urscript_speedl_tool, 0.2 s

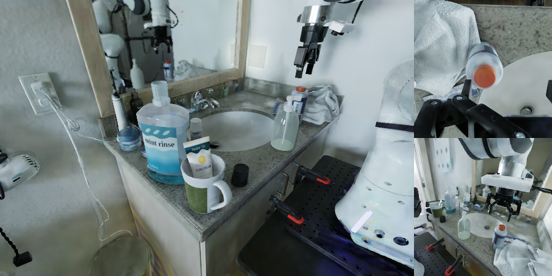R 355 181 759, 0 100 -2, -71 -1 -70, 88. Camera 379, -1 50 87, 100 1 0

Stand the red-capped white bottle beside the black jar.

speedl(in_tool([-0.002, -0.034, 0.013, 0.00, 0.00, 0.00]), a=5)
rq_move(0)
